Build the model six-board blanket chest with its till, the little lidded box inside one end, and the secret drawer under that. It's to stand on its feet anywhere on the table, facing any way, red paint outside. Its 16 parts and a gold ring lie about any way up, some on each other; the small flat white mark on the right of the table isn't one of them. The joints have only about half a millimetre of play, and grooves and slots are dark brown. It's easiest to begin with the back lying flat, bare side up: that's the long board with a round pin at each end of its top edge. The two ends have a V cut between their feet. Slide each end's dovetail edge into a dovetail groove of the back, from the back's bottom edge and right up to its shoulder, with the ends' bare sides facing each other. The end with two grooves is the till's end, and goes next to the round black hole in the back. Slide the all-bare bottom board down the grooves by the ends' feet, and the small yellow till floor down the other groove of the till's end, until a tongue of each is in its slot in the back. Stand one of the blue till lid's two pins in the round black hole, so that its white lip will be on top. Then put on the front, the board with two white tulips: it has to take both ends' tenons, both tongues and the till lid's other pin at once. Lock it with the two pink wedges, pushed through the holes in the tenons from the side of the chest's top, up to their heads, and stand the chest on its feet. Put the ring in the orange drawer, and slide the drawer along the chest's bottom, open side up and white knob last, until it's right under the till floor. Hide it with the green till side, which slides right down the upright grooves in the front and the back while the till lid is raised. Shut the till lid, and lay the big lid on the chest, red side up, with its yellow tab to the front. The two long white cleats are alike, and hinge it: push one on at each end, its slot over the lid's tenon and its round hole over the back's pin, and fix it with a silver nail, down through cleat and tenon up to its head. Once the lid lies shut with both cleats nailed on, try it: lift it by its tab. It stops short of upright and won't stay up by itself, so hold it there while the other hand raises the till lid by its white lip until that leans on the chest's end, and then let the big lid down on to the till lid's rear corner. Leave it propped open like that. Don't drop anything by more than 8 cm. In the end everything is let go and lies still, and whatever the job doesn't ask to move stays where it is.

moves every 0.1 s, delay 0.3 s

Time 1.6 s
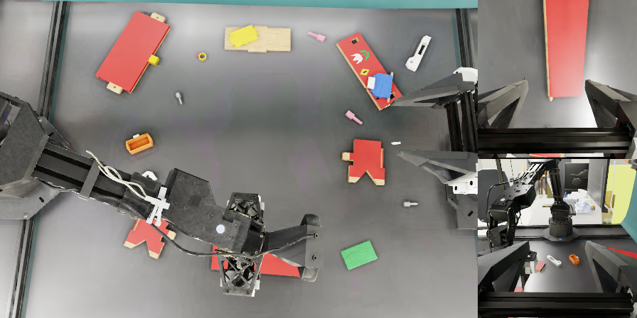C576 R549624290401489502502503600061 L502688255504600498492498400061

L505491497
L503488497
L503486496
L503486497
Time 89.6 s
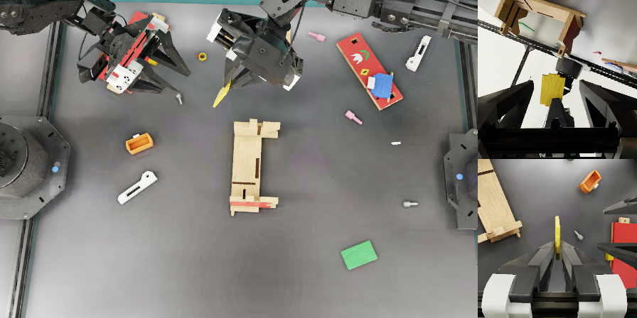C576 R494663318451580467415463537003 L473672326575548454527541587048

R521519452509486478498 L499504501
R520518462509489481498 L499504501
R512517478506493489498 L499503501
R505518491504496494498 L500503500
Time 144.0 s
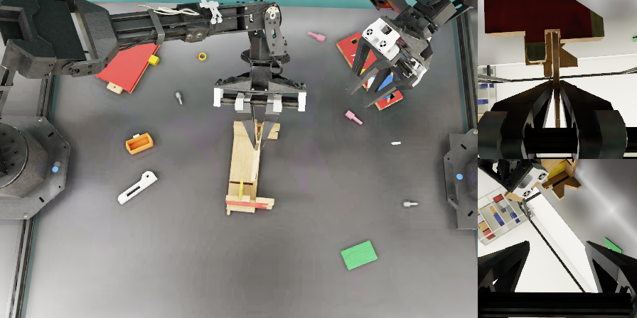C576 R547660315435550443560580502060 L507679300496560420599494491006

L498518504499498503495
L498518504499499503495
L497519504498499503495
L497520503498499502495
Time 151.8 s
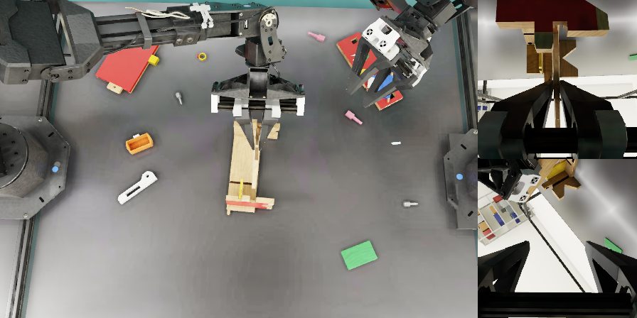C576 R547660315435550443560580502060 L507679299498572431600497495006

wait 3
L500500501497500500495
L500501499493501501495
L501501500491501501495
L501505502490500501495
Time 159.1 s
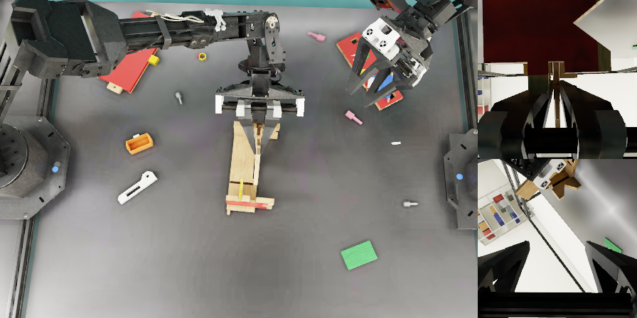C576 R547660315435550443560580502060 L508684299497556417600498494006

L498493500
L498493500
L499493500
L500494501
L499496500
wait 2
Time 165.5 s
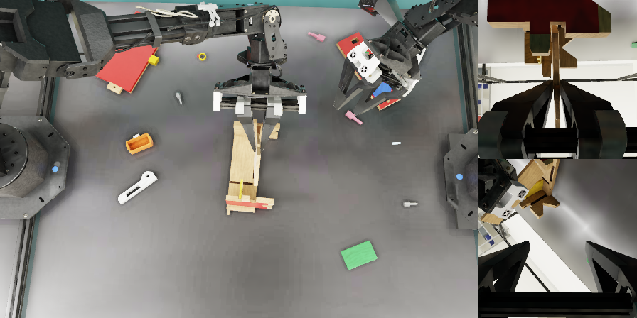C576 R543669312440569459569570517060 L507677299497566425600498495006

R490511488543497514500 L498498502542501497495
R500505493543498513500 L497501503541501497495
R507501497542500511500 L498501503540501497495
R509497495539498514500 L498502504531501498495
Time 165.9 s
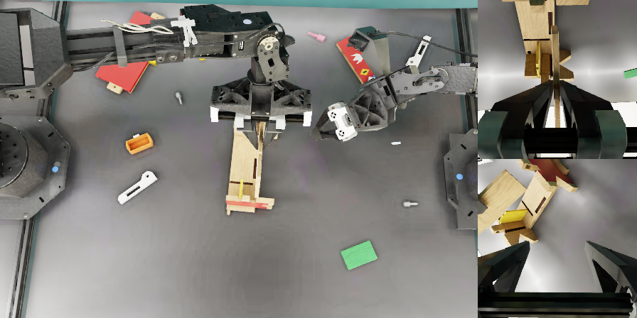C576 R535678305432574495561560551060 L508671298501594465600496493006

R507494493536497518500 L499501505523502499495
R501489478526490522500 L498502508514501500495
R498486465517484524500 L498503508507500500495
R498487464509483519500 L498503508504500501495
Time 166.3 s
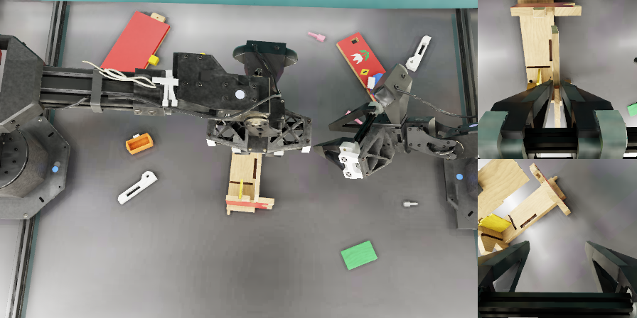C576 R537679304424561524555539574060 L508670297505600503599495491006

R499491469505485513500 L498504506
R500496482503491507500 L498504506
R501499490502495503500 L498504505
R502501494501497501500 L498504503
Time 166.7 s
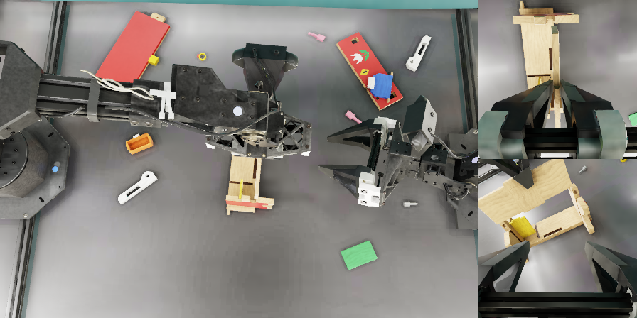C576 R536674294408531524534533588060 L508670297506599513599495490006

R502502496 L498503502
R502502496 L499502501
R501501496 L500502501
R501502497
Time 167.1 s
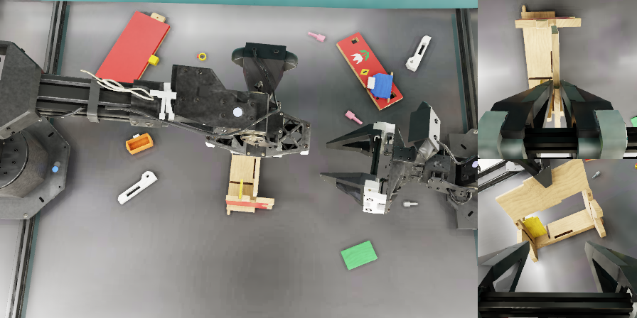C576 R536673292406527520528532590060 L508670298506599515599496490006

R501501498
L500502500
hold
hold
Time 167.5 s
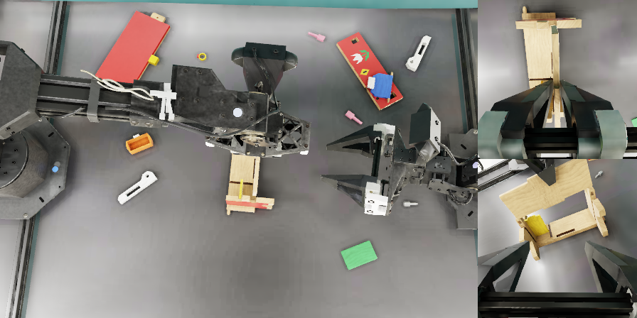C576 R536674291405526519527532591060 L508671299506599515599496489006

L500506500
L500510500
L500510500
L499511500
L499513500
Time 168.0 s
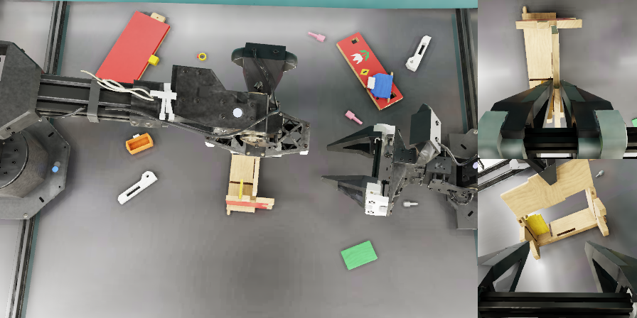C576 R536674291405526518526532591060 L508671299506599515599496489006

L500511500
L500510500
L499511500
L499511500
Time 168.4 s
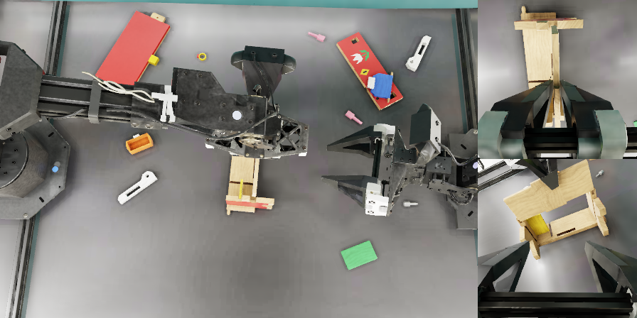C576 R536674291405526518526532591060 L508673299506599515599495489006

L499512500
L500509500
L499507499
L499505500
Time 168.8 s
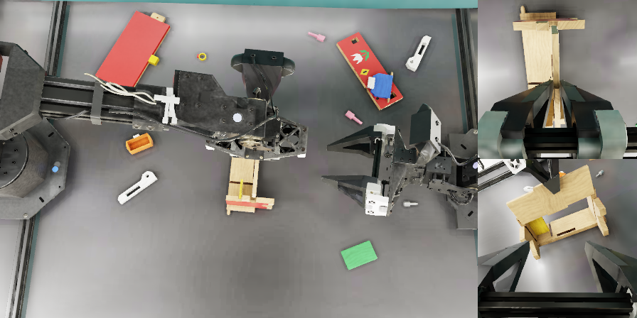C576 R536674291405526518526532591060 L507675299506599515599495489006

L500505500
L500504500
L499505500
L500503499
L500502499
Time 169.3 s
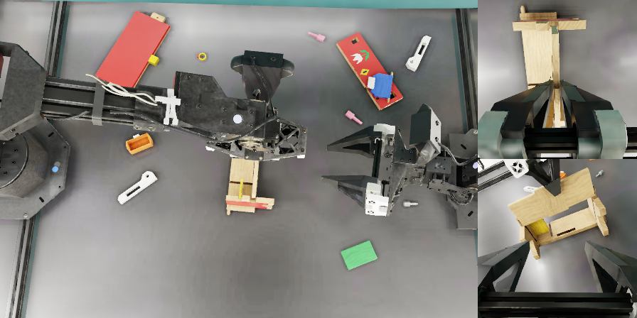C576 R536674291405526518526532591060 L507676299506599515599496489006

hold
hold
hold
hold
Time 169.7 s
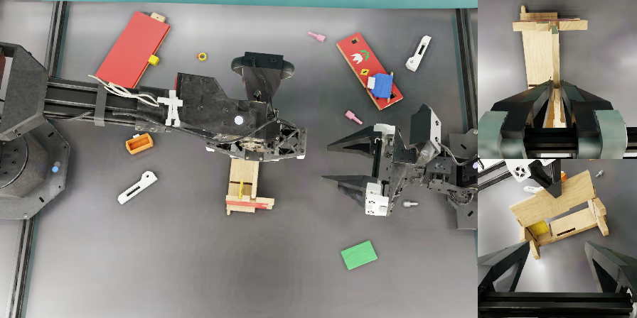C576 R536674291405526518526532591060 L507677298505599515599496490006

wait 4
L500502500500501499495
L500504500
L500504499
L499503498
L499502498
hold
hold
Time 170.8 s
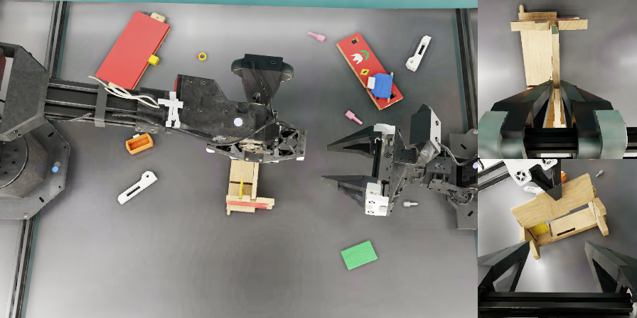C576 R536674291405526518526532591060 L507678298506599515599496489006

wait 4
L500501501499500500495
L500502500497500500495
L501504501496500500495
L500505503495500500495
L500505505497499501495
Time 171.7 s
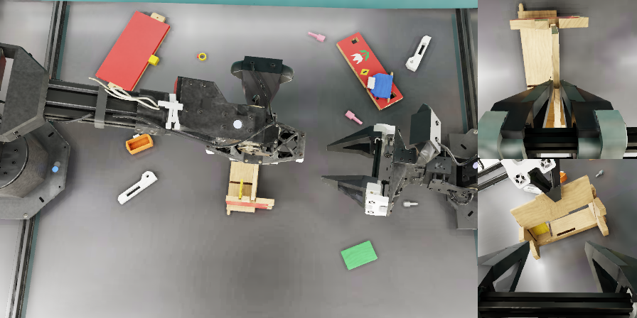C576 R536674291405526518526532591060 L507679298506599515599495489006

L500503505
L500501503
L501501503
L501501504
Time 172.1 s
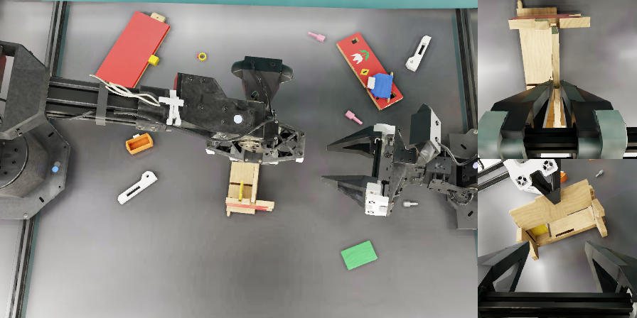C576 R536674291405526518526532591060 L507680297506599511599495489006

L501501504
L501499503
L501498503
hold
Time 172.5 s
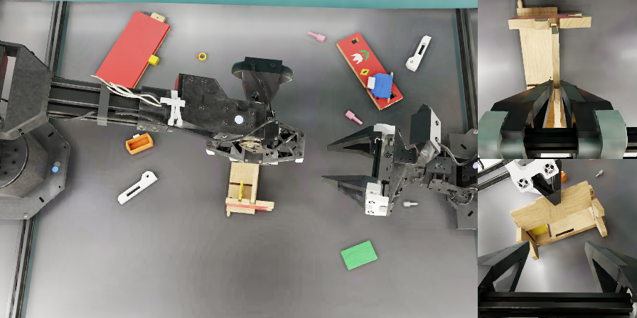C576 R536674291405526518526532591060 L507681297506599511599496489006

L502498501
hold
hold
hold
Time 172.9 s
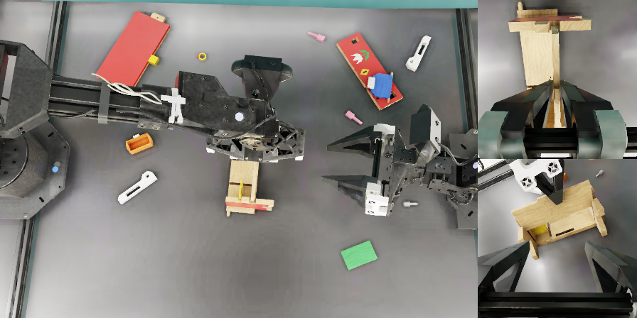C576 R536674291405526518526532591060 L507681298505599511599496489006

hold
L499504499
L500506499
L499508499
L498510499
L497512499
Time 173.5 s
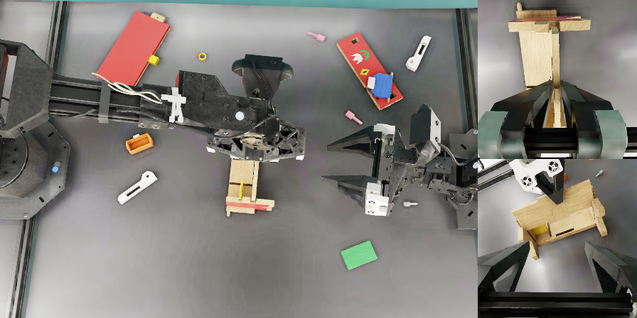C576 R536674291405526518526532591060 L508681298506599511599495489006

L497511499
L496512500
L496512499
L496513499
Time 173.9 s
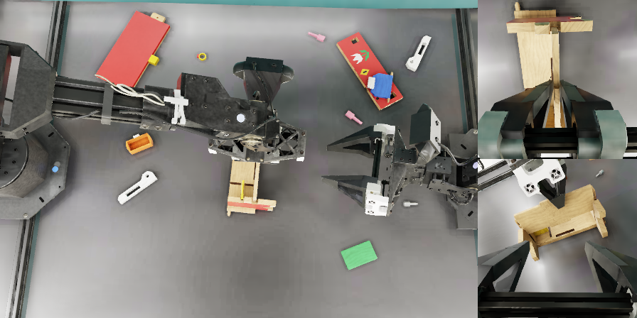C576 R536674291405526518526532591060 L508683298506599510599495489006

L497512500
L496512499
L497511499
L496511500
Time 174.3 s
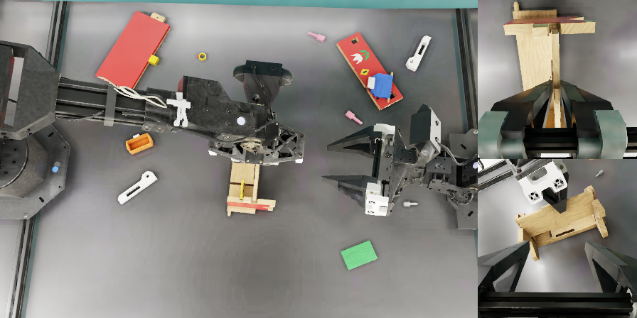C576 R536674291405526518526532591060 L508685298506599510599495489006

L496512500
L496512500
L496511499
L496512499
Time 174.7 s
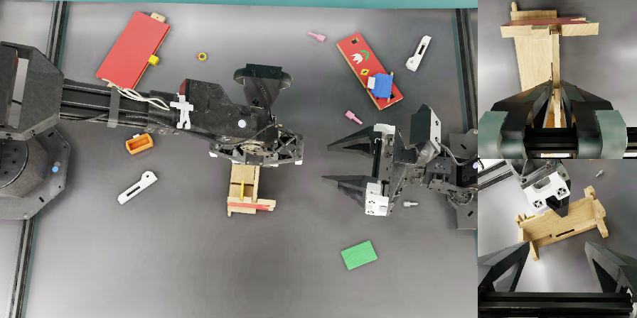C576 R536674291405526518526532591060 L508688298507599510599495489006

L496510499
L496507499
L500500500500500500495
hold
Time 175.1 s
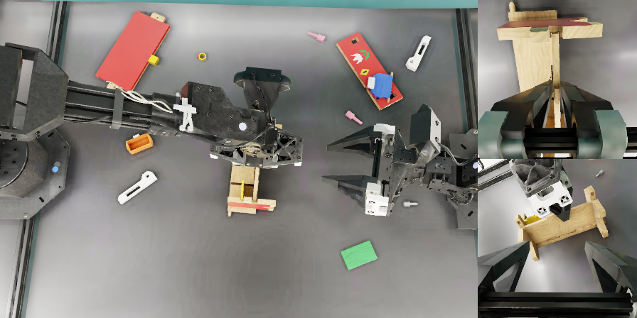C576 R536674291405526518526532591060 L508690298507599510599495489006

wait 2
L498501500
L496501500501499501495
L496503500
L496505500
L496507499
L496508499
L496508499
L500500500500500500495
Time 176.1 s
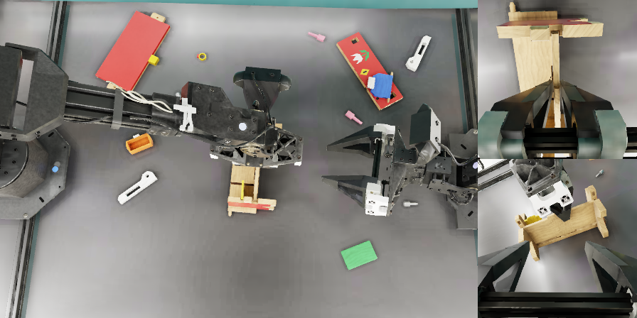C576 R536674291405526518526532591060 L508690298507599511599494489006

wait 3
L498500500
L495499500
L496499500
L496499500
L496499500
L497498500
L497498500
L497499500
L497498500
L498497500
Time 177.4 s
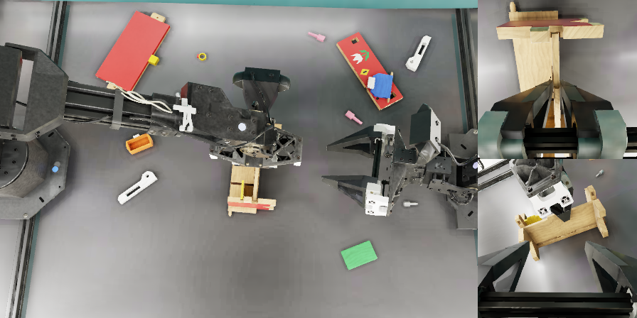C576 R536674291405526518526532591060 L508691298507599511599495489006

L500496500
L500497500
L500497500
L500498500
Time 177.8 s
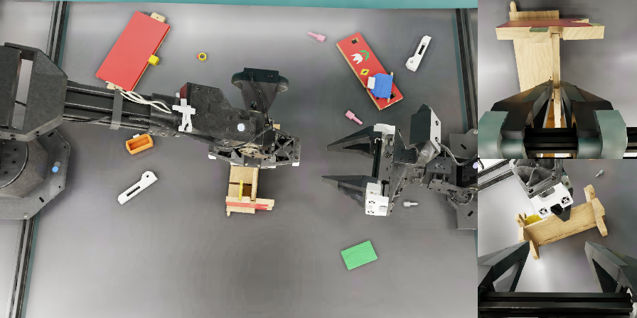C576 R536674291405526518526532591060 L507691298506599511599495489006

hold
hold
hold
L500501500
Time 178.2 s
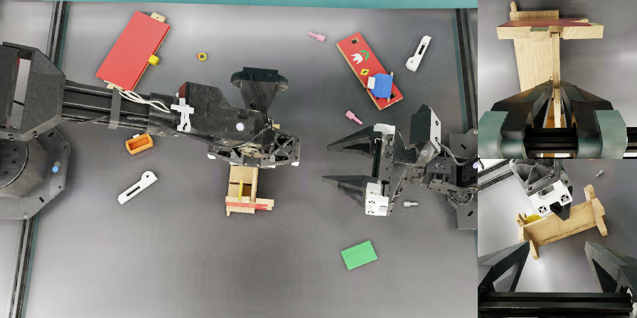C576 R536674291405526518526532591060 L507691298506599511599495490006

L500503500
L499504500
L499505500
L499504500
L499503500
L500502500
L500502500
L500502500
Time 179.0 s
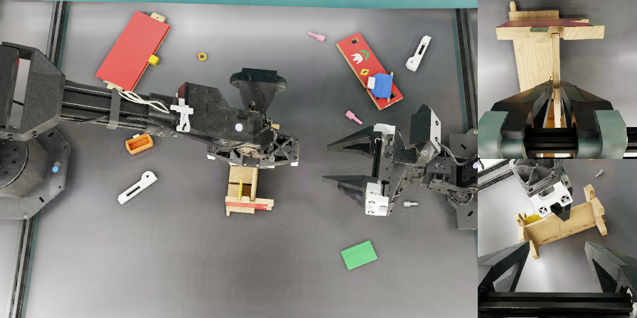C576 R536674291405526518526532591060 L507691298507599511599494490006

L500502500
L500502500
L500502500
L499502500
L499502500
L499502500
L499502500
L499502500
L499502500
L500502500501500500514
L500502500501500500505
hold
L500501498
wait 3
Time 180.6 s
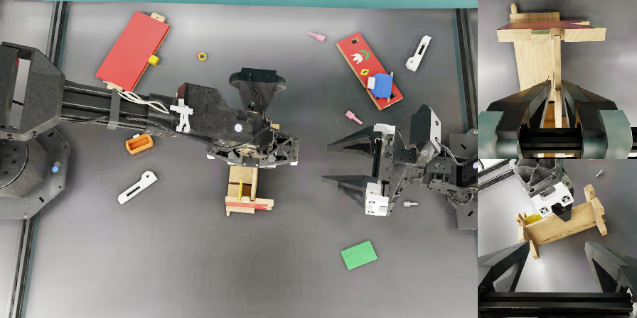C576 R536674291405526518526532591060 L507692299507599511599494490010

L500500499499500500512
L501498500499500500512
R496501506497503496500 L500491499499500500507
R493503511494505492500 L499481498
R489500518487507487500 L500473497
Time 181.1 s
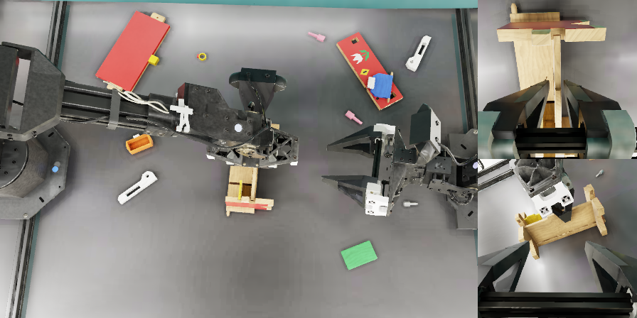C576 R536674291405526518526532591060 L507692298507599511599494490017

R488497520482508484500 L501465496
R489501522476509481500 L492465496500501496500
R491507522472509479500 L482468496500501496500
R502514534470515475500 L470474496500501496500
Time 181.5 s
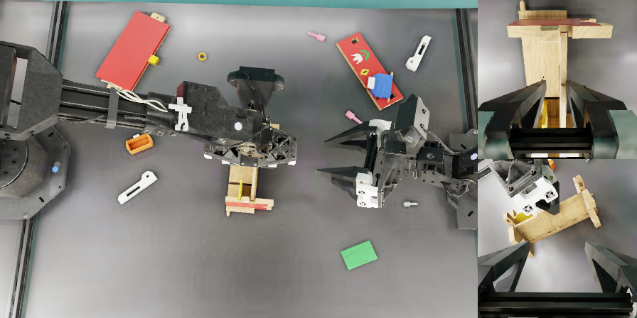C576 R535676295411540520536538585060 L505689298504599511600497491021

R512519544471520471500 L461480497500502497500
R528520554475526468500 L467485497500502497500
R540518558479528466500 L475489497500501497500
R548514556484528469500 L487493497
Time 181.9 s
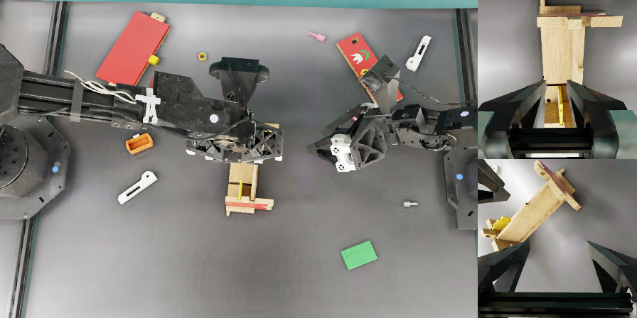C576 R534680305429569513561552560060 L497681298506599511599495491021

R551511552486529471500 L495495498
R552511543488527475500 L499495498
R551511537489526477500 L500495497
R544512528490522481500 L500496498
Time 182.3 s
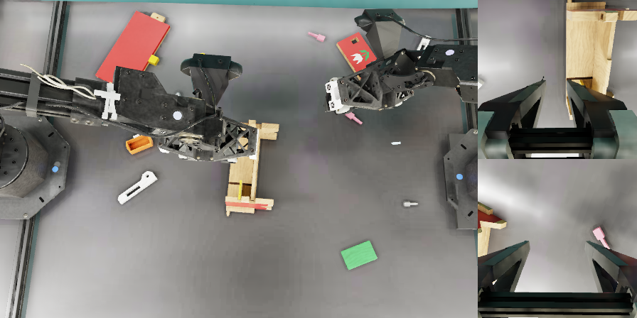C576 R549687324465593510593532519060 L489679298508599511599494490021

R538512521492518484500 L500498499
R523513512495511490500
R510514507498505495500
R502509503
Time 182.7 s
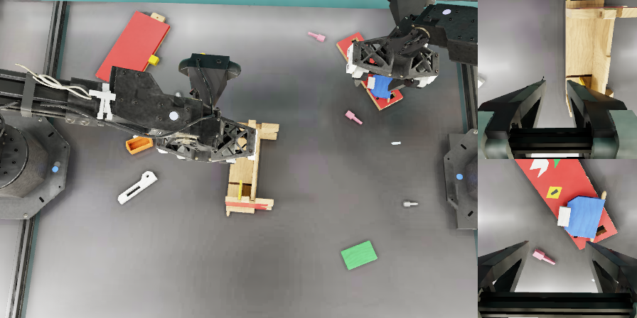C576 R567692335494600503599506487060 L489678297509599511599492490021

R500503502
hold
hold
hold
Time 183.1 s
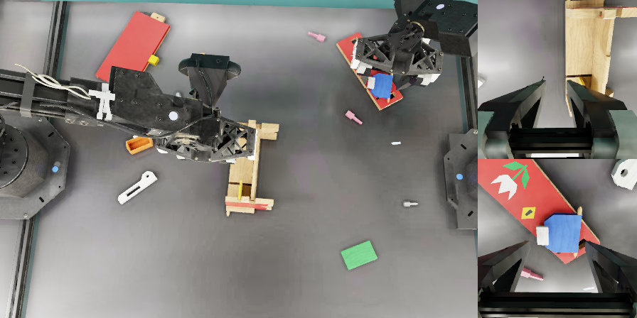C576 R571696338500600500598500480060 L489678297509599511599492490021

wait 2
R501502501
R501505501
R501506500
R501506500
R502508499
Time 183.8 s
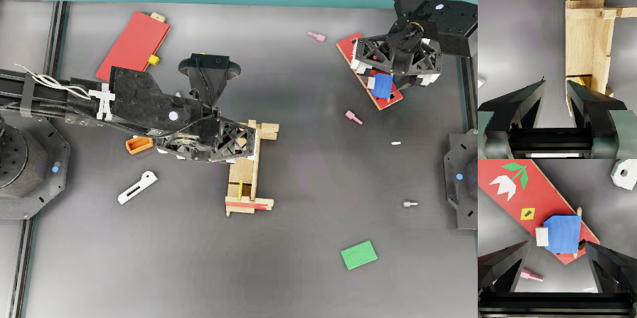C576 R571697338501600500598500480060 L489678297509599511599492489021

R503507498
R502507498
R503508498
R503507498
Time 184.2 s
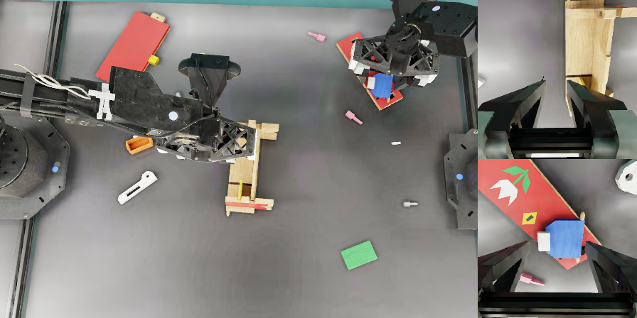C576 R570698338500600501598500480060 L489678297509599511599492489021

R503504498
R503502498
R503502498
R503502498
